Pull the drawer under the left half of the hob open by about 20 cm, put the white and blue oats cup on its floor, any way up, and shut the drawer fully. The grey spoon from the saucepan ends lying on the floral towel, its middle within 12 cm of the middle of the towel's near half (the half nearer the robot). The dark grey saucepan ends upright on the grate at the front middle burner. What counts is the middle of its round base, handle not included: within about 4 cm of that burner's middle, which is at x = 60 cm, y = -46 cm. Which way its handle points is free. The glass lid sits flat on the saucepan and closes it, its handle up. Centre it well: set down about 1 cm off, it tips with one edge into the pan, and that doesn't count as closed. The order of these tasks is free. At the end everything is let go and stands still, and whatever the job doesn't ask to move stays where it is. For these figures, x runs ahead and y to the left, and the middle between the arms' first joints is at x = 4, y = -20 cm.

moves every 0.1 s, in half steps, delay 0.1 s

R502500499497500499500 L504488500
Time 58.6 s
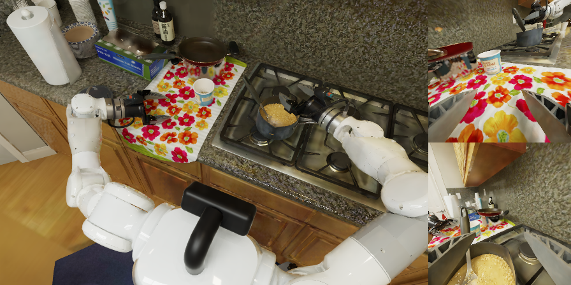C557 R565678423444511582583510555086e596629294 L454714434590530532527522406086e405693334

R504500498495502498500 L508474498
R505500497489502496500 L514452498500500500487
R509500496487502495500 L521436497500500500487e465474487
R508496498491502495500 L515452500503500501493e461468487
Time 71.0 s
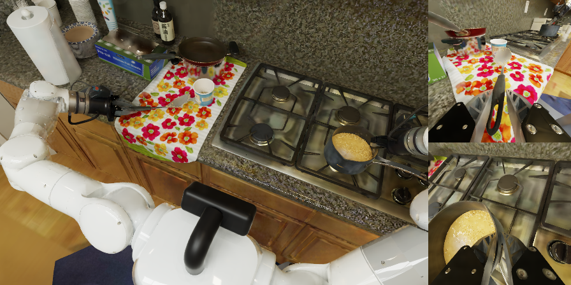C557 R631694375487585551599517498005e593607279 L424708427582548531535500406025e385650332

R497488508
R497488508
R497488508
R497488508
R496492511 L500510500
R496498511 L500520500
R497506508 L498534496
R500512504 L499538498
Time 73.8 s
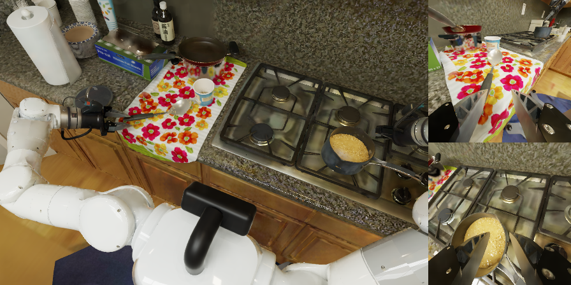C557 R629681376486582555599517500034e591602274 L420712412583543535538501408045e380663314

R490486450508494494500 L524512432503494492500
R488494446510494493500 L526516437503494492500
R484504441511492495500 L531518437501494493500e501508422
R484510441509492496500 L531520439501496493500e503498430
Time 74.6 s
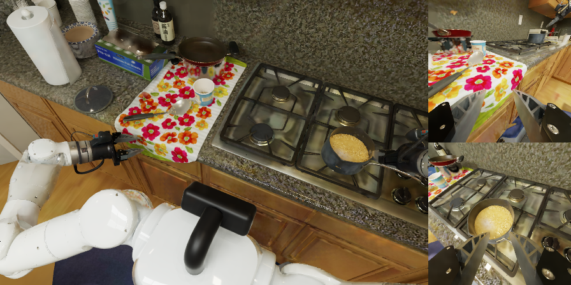C557 R622679354485572568599506516034e589598244 L435720388586532541543501410052e381671284

R481516445512492497500 L545544459500502496507
R481518445510494498500 L545544464500502496500
R482520447509494500500 L547544467500502496507
R482522447509492500500 L549548468500502496507e507510490
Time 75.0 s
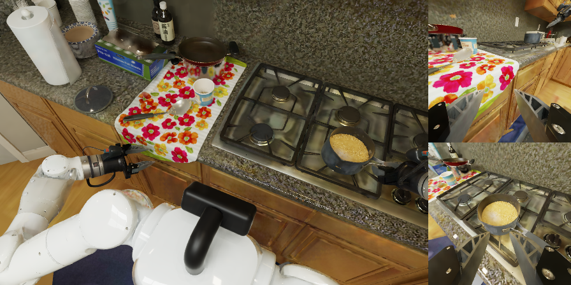C557 R619681345482567572598503521034e588600234 L443727382587528541542500409060e384674279

R480524448509492500500 L547544469500504496500e506510493
R480528448509492500500 L547548467500504496508
R480532448508492503500 L547546469503502497507
R479534450508494503500 L547546469500502496500
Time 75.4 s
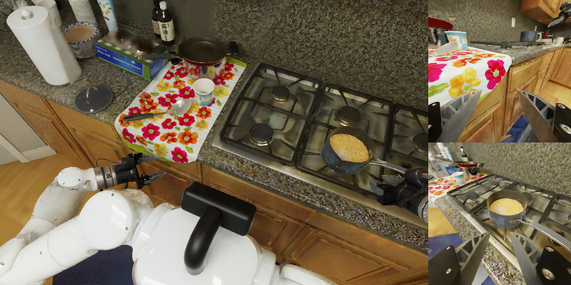C557 R615685334477560577596500529034e586602226 L455737376589524539540501409070e386679278

R480534452509494505500 L547546469500504496507
R479536450507494506500 L547548469500504496507
R480538452505494506500 L547546469
R478538453507492506500 L549546473500502496507
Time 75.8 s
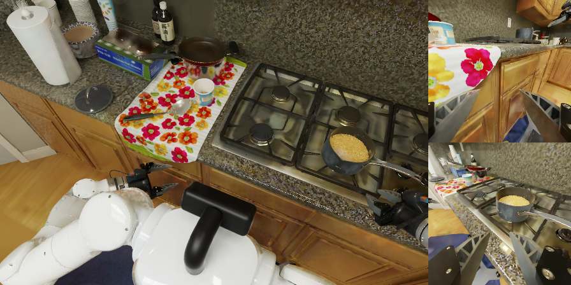C557 R611689327472554579594500533034e586604222 L463745371590521538539500408077e389683277

R480540452507492506500 L554544473502504495507
R483538453507494506500 L550544475500502496500
R483536455506494504500 L555538486502502495500
R481538454504494505500 L562534496501502493500
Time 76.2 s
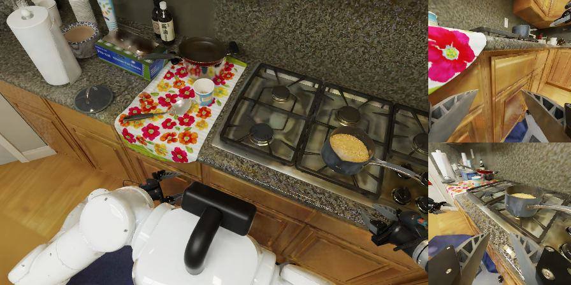C557 R607696317465547581592499540034e587607220 L476753367592516536537500407084e394691277

R482534457504494505500 L560528501501500493500
R489524472 L534518497
R493520479502498504500 L528514503501500497500
R491518480e510502511 L530514508
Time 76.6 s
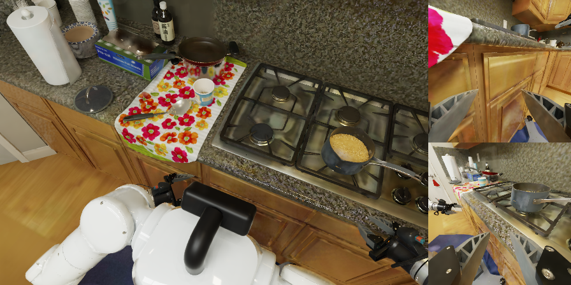C557 R605699312462544582591499542034e588609219 L483756368592513537537500407084e399696279

R491522480502498504500e510502511 L533512505501502497500
R491522480 L526512503
R492520482 L521510502499500498500
R491514486499498503500 L513508500
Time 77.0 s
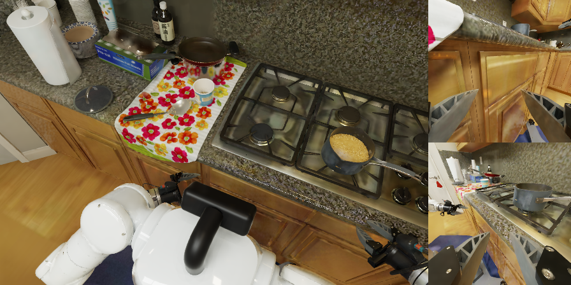C557 R604701309461542582590499543034e590610220 L490757370592510537537500407084e402700280

R492514488 L513510499
R495514489 L512508501500502500500
R495512489499498503500 L513508500
R492512488 L513508500502500499500
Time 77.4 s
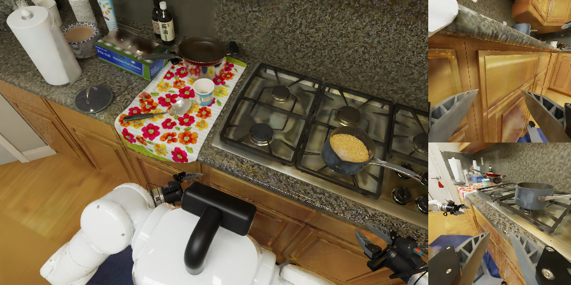C557 R604702308459541582589500545034e590611220 L492758370593509537537500407084e403702281

R496510491 L511508499
R495510494 L505508497
R496508495 L501506497
R497508497 L500506496
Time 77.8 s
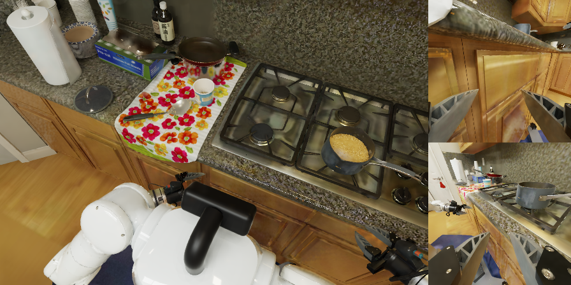C557 R603702307459541582589500545034e590611220 L493758371592508537537501407084e404703281

R497508497 L500506496
R497506497 L498504496
R497506497 L499504498
R497506497 L499504498
R497506497 L499502498
R497506497
R498506496
R499506498 L499504498
